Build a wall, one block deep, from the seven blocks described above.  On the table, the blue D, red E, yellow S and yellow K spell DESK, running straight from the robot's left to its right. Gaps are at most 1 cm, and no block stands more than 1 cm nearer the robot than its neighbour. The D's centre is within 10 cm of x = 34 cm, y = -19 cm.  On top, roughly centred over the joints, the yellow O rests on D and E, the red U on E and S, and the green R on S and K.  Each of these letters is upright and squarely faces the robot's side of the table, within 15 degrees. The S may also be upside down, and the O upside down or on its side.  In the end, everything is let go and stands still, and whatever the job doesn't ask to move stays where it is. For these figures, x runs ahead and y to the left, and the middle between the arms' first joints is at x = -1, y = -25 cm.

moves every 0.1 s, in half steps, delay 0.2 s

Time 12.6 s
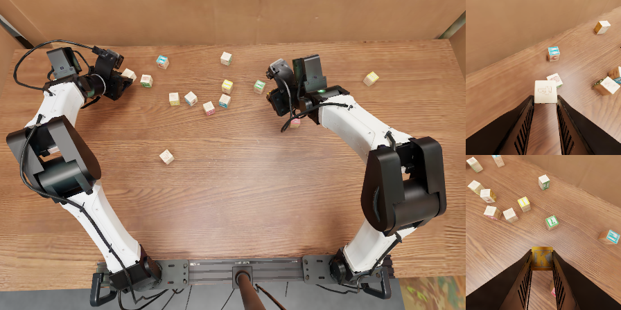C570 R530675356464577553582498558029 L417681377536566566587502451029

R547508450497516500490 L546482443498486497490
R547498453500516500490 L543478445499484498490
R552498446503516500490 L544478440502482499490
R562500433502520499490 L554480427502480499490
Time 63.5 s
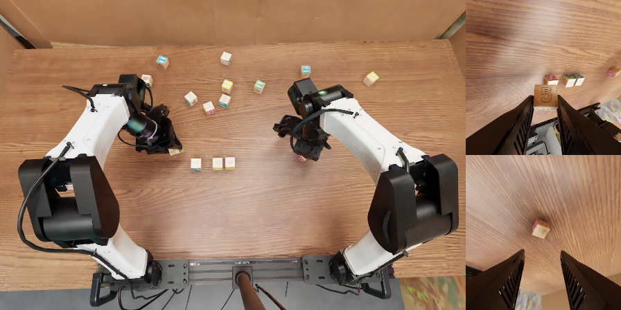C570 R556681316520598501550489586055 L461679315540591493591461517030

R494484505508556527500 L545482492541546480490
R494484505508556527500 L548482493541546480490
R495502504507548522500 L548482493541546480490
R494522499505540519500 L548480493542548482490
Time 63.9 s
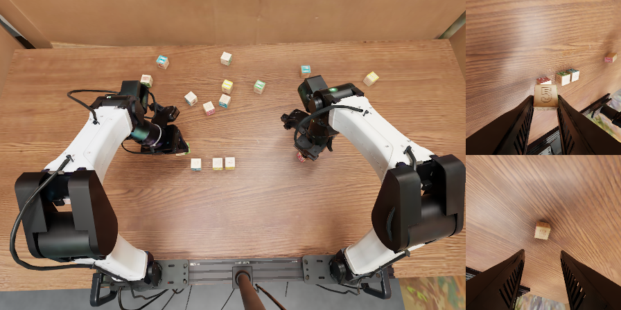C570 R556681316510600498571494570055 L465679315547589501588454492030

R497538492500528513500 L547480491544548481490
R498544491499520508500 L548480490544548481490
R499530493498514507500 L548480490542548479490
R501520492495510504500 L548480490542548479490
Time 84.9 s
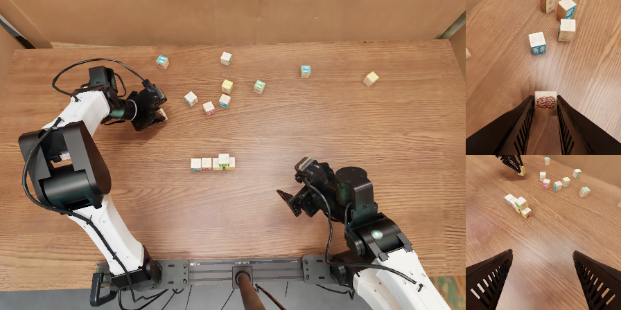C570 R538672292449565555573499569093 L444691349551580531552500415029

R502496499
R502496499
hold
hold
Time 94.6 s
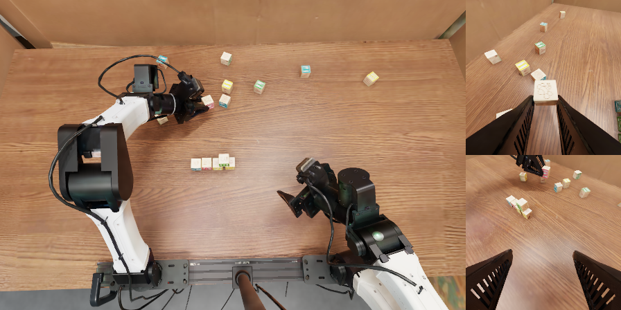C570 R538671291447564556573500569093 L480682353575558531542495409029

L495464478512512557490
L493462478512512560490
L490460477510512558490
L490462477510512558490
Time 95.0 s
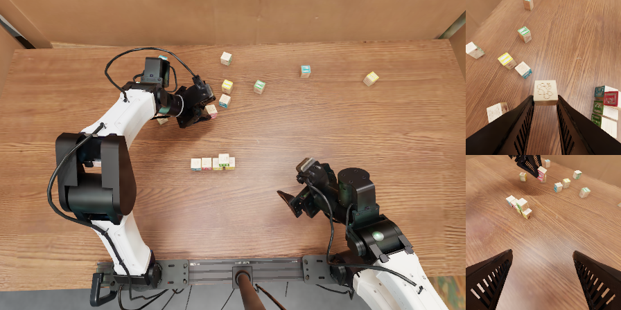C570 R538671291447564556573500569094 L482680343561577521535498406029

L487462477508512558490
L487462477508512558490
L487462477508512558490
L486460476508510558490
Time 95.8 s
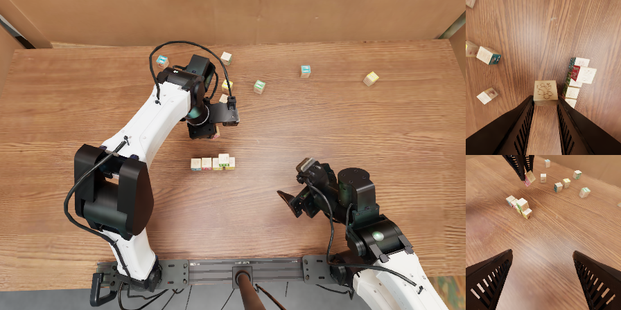C570 R538671291447564556573500569094 L484676326514599504517501402029

L484468474504506556490
L486478476502506557490
L486490473499506560490
L487496474500506558490
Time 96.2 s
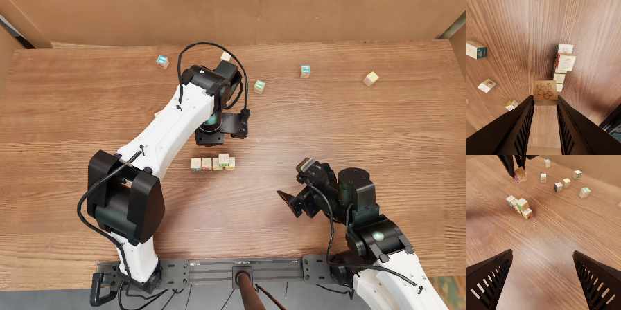C570 R538671291447564556573500569094 L484671318488599500509501400029

L490494477504506556490
L491506489506504543490
L491516502508502532490
L488520507507500525490
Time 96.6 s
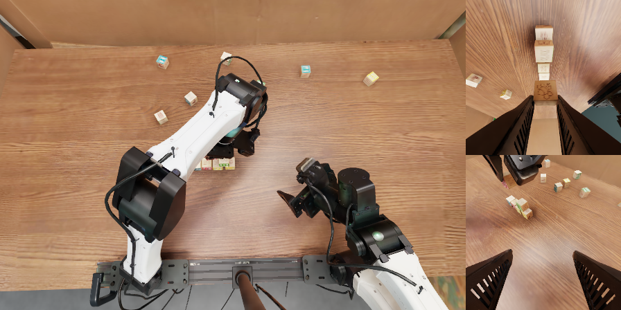C570 R538671291447564556573500569094 L484671309462592494504495400029

L488516507506502521490
L489516506505502516490
L489518506504502512490
L488522504503502510490
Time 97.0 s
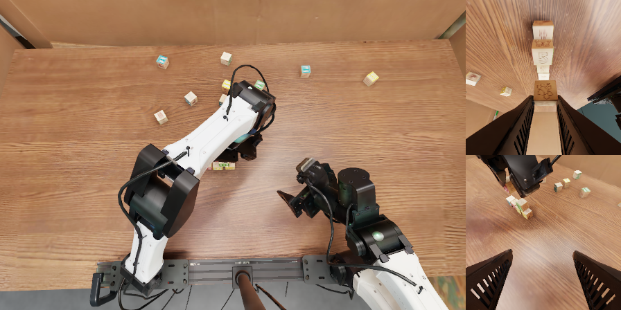C570 R538671291447564556573500569094 L485674309454589496504498400029

L488526504502502512490
L488526504502502512490
L488522504502502512490
L487516503502502512490
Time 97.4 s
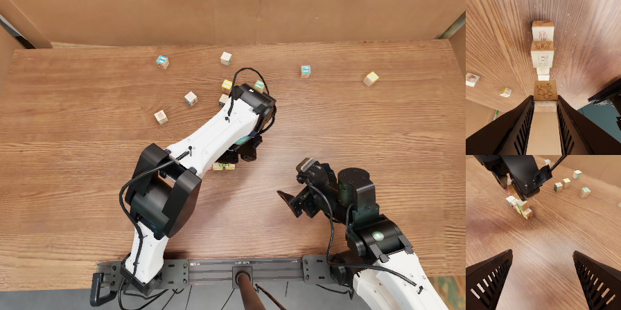C570 R538671291447564556573500569094 L485675309453588496504498400029

L488512504502504512490
L488510504502504512490
L488510504502504512490
L490510503502504509490
L491508502502502509490
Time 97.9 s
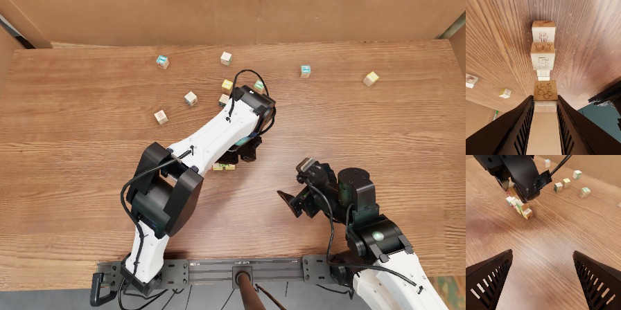C570 R538671291447564556573500569094 L485677309453588496504498400029

L494504502
L497502502
hold
hold
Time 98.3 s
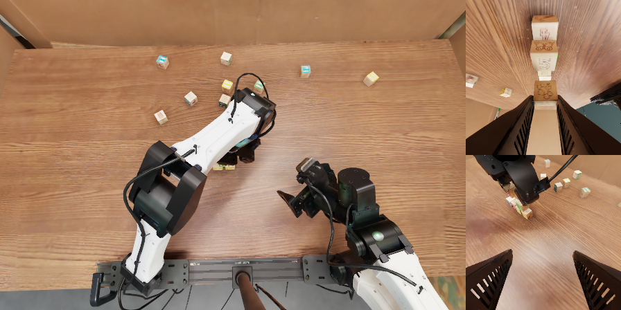C570 R538671291447564556573500569094 L483678309449586498503499400029

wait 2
L503502498
L506504498498500501490
L506504498
L504504499
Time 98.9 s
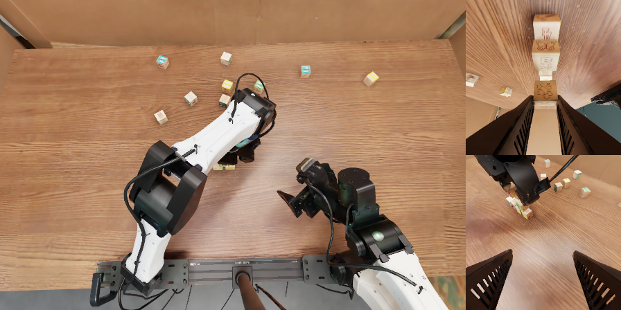C570 R538671291447564556573500569094 L483678310449586498503500400029

hold
hold
hold
hold
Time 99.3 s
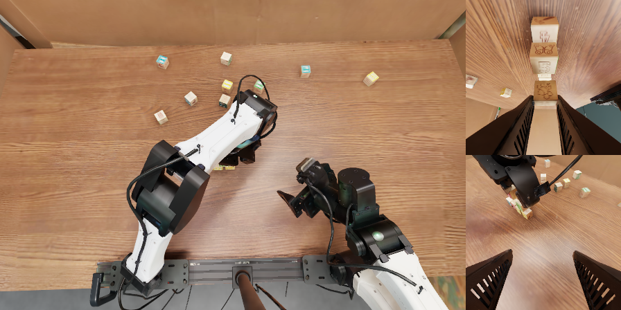C570 R538671291447564556573500569094 L484679309448585498503499400029

L501500502
L501504502
L501512502
L501520502
L500524500
L498528497
L496530495
L495528494
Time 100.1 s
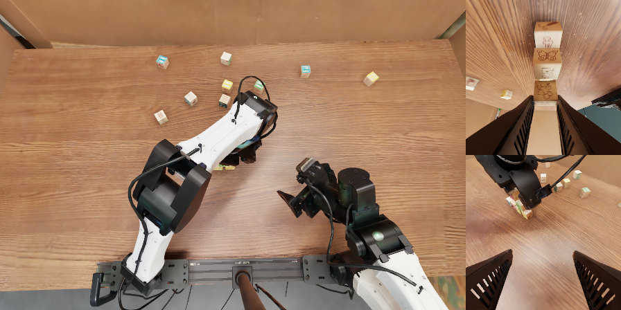C570 R538671291447564556573500569094 L484681310449586499503500400029

L495526494
L495524494
L495520494
L495516494
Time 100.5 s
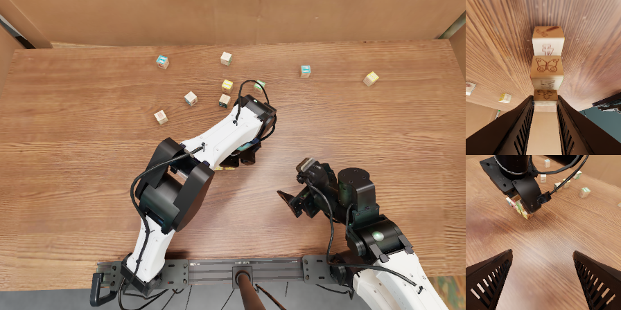C570 R538671291447564556573500569094 L485685310449586499503500400029

L496510495
L496508495
L496508495
L496508495
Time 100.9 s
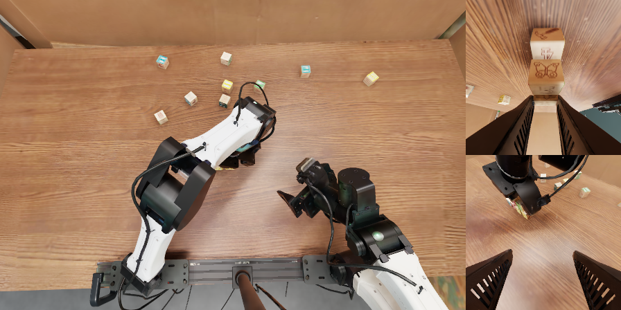C570 R538671291447564556573500569094 L484686310449586498503500400029

L498506497
hold
L498502501500500500528
L500500500500500500528
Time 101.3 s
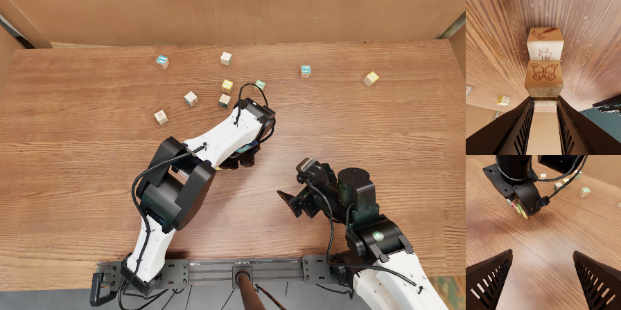C570 R538671291447564556573500569094 L484687309448586498503499400029

L500500500500500500516
hold
hold
hold
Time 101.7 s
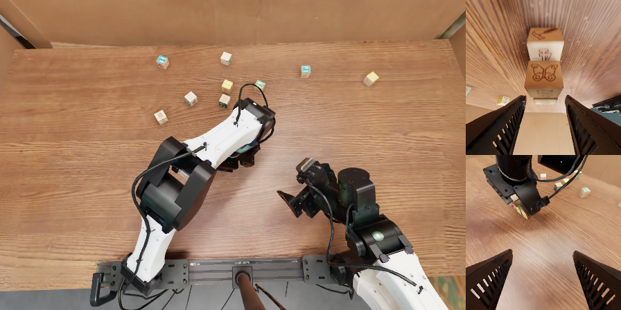C570 R538671291447564556573500569094 L484687309448586498503499400055

L504452505503500498500
L509406511506500495500
L514412517509500493500
L519436524516500488500
L510458513511500491500
L507462509509500493500
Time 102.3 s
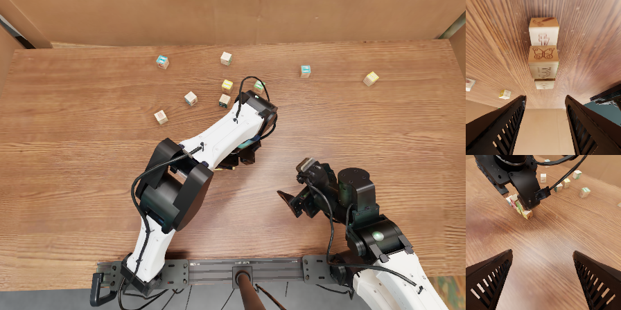C570 R538671291447564556573500569094 L484681310447585497503498400055

L502456516514492489500
L496450521517484486500
L485452530525472483500
L473460534528462480500
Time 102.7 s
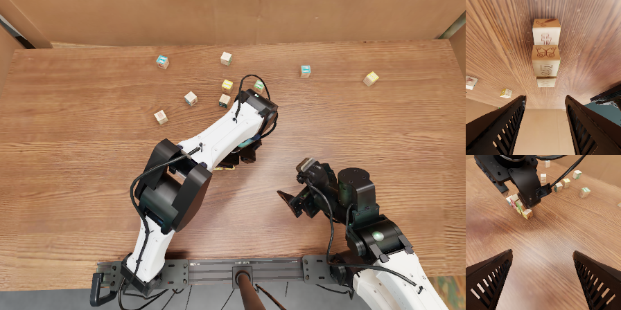C570 R538671291447564556573500569094 L484679310448585498504500400055

L467468539531454478500
L466472535531452478500
L464478529528452480500
L464482526525452480500
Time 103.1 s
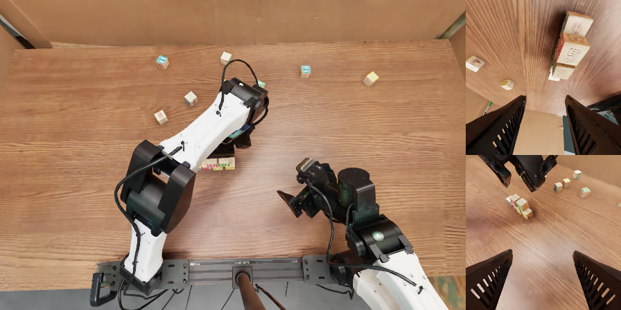C570 R538671291447564556573500569094 L480675316454589502521513403055

L464486526527452479500
L463486524527452479500
L463486524527452479500
L464490526527450479500
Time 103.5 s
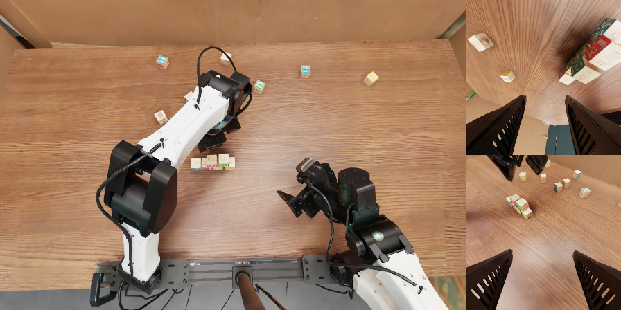C570 R538671291447564556573500569094 L475674321461592505544523413055

L463494527527450479500
L463496524527450479500
L463494524527452479500
L463492524527452479500
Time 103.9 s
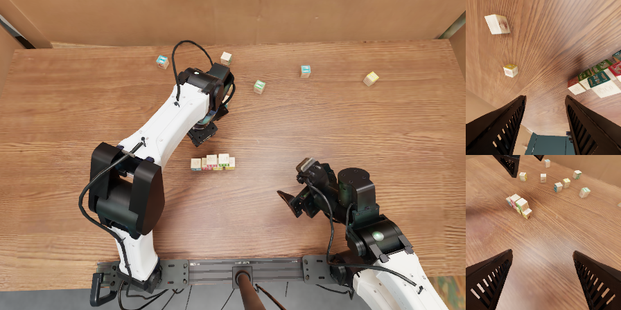C570 R538671291447564556573500569094 L470675326467594509563529428055

L464492526527452479500
L461494525527452479500
L461494525527452479500
L461494525527452479500
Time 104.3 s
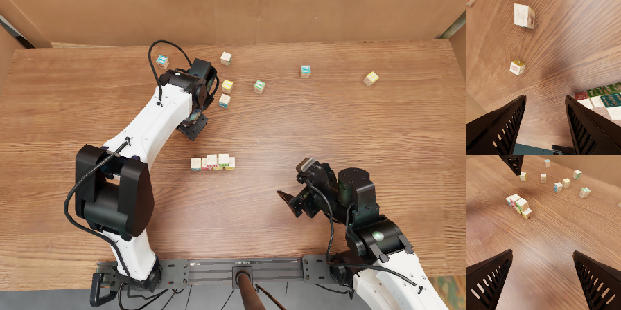C570 R538671291447564556573500569094 L463677332473595516582532452055

L464492526527450479500
L464492526527450479500
L463492527528452478500
L460492527528452478500
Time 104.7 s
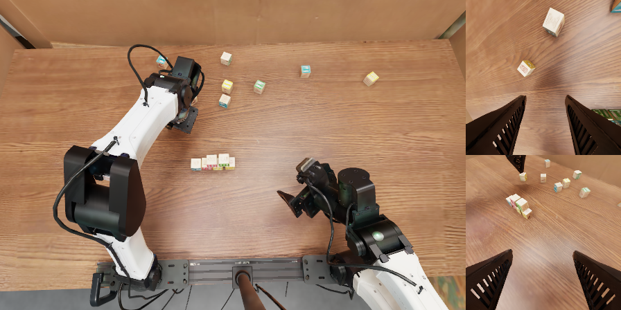C570 R538671291447564556573500569094 L458678337476594523593529478055

L460490524527452479500
L461490525527452479500
L463492527529452479500
L460492527529450479500
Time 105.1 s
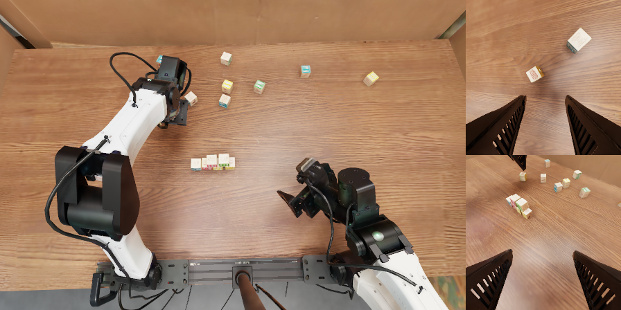C570 R538671291447564556573500569094 L452680342477593530597523501055

L459492525527450479500
L457492526527450479500
L465506520522460483500
L472520510514470486500
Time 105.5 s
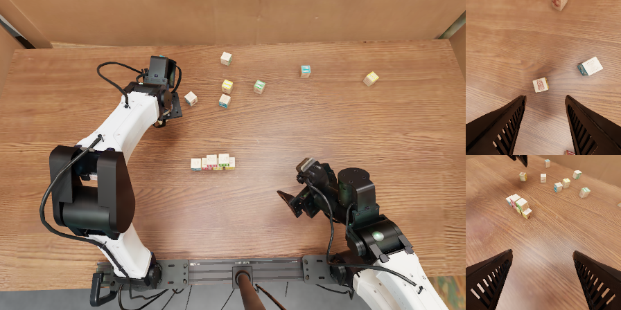C570 R538671291447564556573500569094 L446680348477589539595511530055

L478528502508478491500
L482526499505484493500
L485530497500490497500
L486532496498492497500
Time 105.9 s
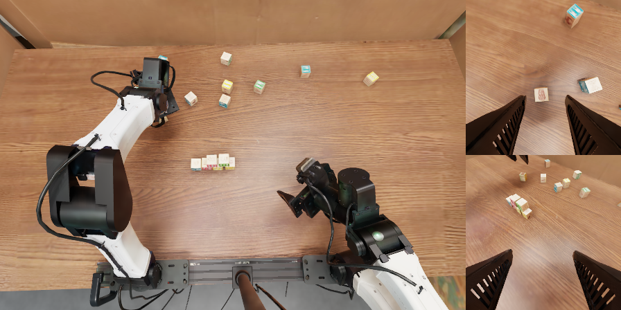C570 R538671291447564556573500569094 L444681351477587544590502544055

L486534496496494498500
L487536493497496500500
L487538493
L487534493
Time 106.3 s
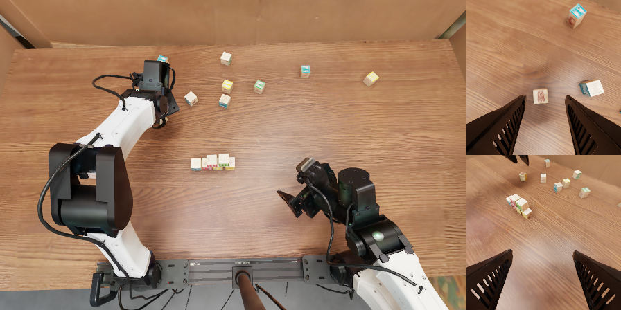C570 R538671291447564556573500569094 L443683352477586545588500547055

L487526493494496499500
L487520493
L488518494
L488518494
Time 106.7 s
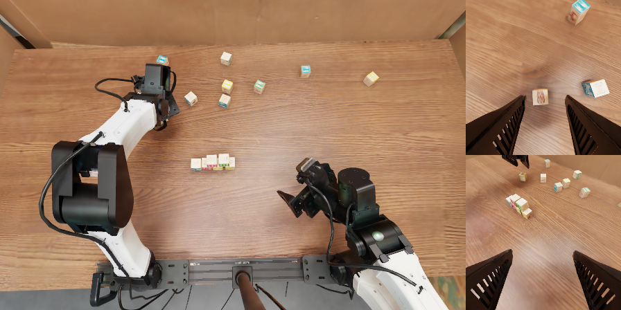C570 R538671291447564556573500569094 L443686352477586545588499547055

L486516496
L489514496
L495510497
L500506497
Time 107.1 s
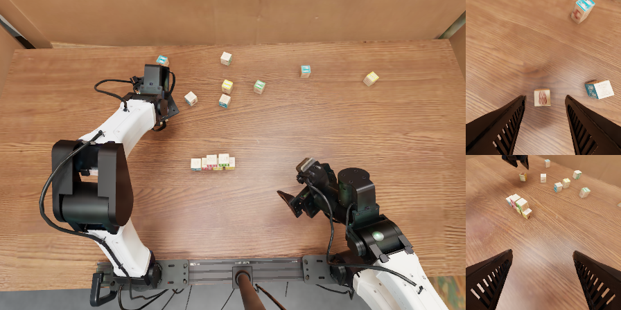C570 R538671291447564556573500569094 L442687351476587544588500548055

hold
hold
hold
hold
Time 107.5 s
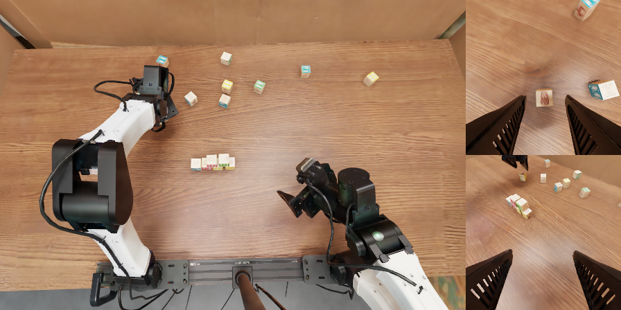C570 R538671291447564556573500569094 L442688351476587543587500549055

L500514500500498500500
L497528500501496502500
L496540498
L496542495
L496532498
L497522500
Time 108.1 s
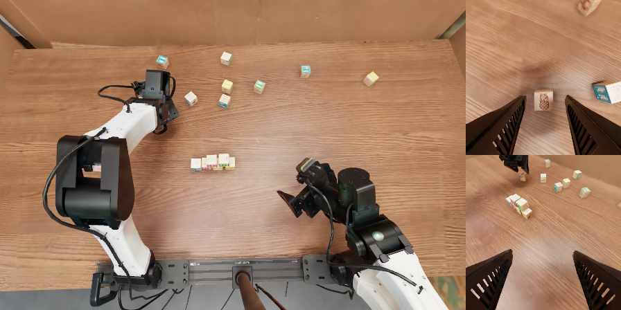C570 R538671291447564556573500569094 L442693351476587543587499549055

L496512501
L496508501
L496504501
hold
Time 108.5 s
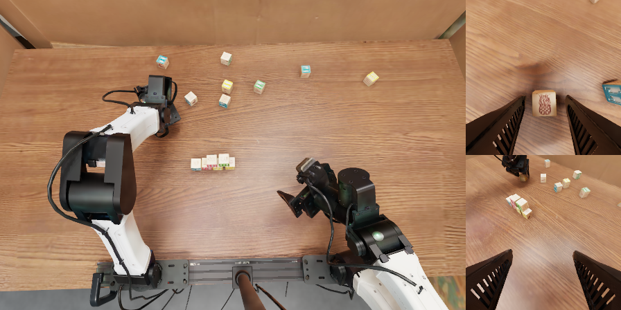C570 R538671291447564556573500569094 L442697351476587543587499550055

L496498501
L496498501
L496498501501498502464
L497498500501500502464
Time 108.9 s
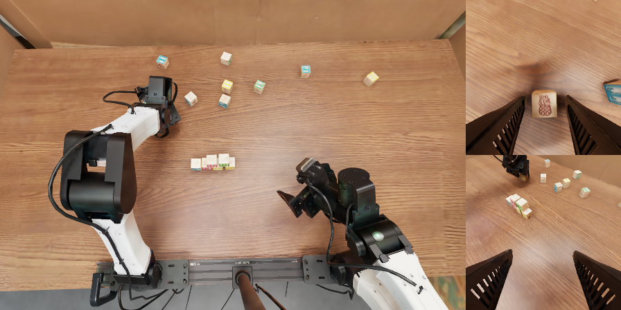C570 R538671291447564556573500569094 L442698351476587543587500550055

L497498500501500502484
L497498500498500501491
L499498498498500501491
L499498498498500501491
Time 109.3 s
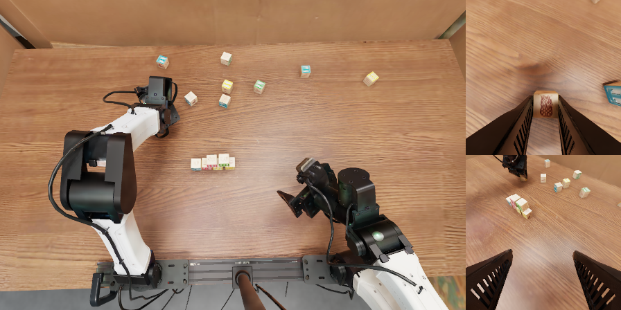C570 R538671291447564556573500569094 L441698351475587543587500550030

L500450510503500500490
L501404520508500501490
L501404527514500499490
L503408539522500498490
L503426536519500498490
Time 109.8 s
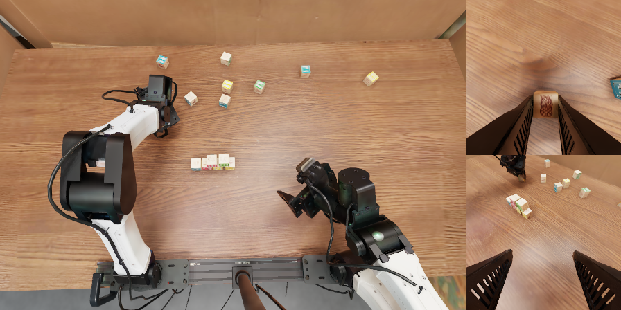C570 R538671291447564556573500569094 L441696349475589538587503550029

L503442526514500499490
L505422522514502499490
L506398521514506499490
L514396514516518498490
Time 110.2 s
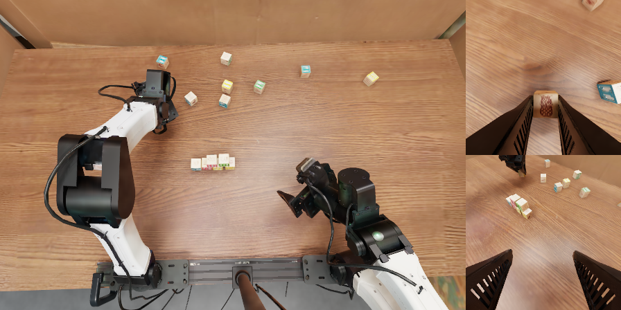C570 R538671291447564556573500569094 L441692350475588541587502550029

L522410505514532499490
L531440488509546498490
L539468472503554500490
L543488464498560501490
